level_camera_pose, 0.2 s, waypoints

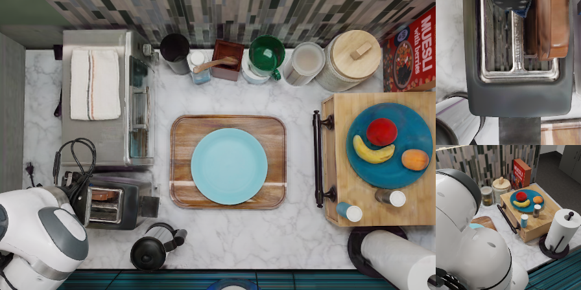R -353 844 -90, 0 100 0, 7 0 100, 49. Camera 1088, -1 100 5, 100 1 0
R412711227500600500507500600049

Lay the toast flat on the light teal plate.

R412712227500600500507500600049
